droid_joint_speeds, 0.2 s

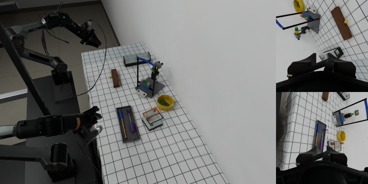R joints -4 31 -25 39 55 54, 167 -197 188, 58 46 -67, 72 10 69, 23. L joints 22 48 -41 -40 54 -16, 246 289 244, 71 -21 -67, -51 50 -70, 24. Camera 199 -694 836, 20 67 -72, 96 -28 0

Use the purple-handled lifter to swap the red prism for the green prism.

[-0.19, 0.03, 0.00, 0.15, 0.13, -0.23, 0.76, 0.00, 0.00, 0.00, 0.00, 0.00, 0.00, 0.76]
